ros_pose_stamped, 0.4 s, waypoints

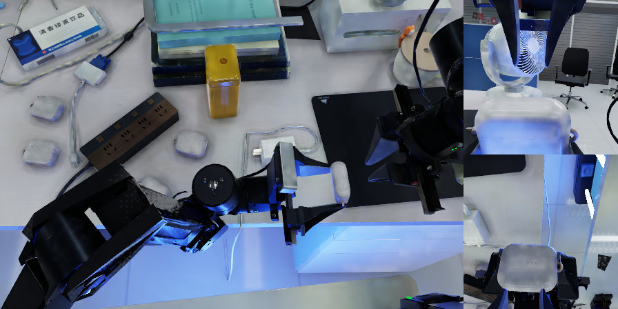R 214 -234 200, 2 33 -94, -100 8 1, 23. L 217 -200 132, -8 -97 21, -99 9 7, 59. Camera 21 -2 688, 43 -7 -90, -11 -99 3
right_pose: {position: {x: 0.2144, y: -0.2341, z: 0.1999}, orientation: {x: -0.667, y: 0.726, z: 0.116, w: 0.120}}
right_gripper: {position: 0.0230}
left_pose: {position: {x: 0.2166, y: -0.1996, z: 0.1324}, orientation: {x: 0.442, y: -0.447, z: 0.508, w: 0.589}}
left_gripper: {position: 0.0593}

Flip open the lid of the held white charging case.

right_pose: {position: {x: 0.2171, y: -0.2279, z: 0.1985}, orientation: {x: -0.664, y: 0.729, z: 0.114, w: 0.118}}
right_gripper: {position: 0.0219}
left_pose: {position: {x: 0.2179, y: -0.1999, z: 0.1365}, orientation: {x: 0.414, y: -0.448, z: 0.529, w: 0.590}}
left_gripper: {position: 0.0192}
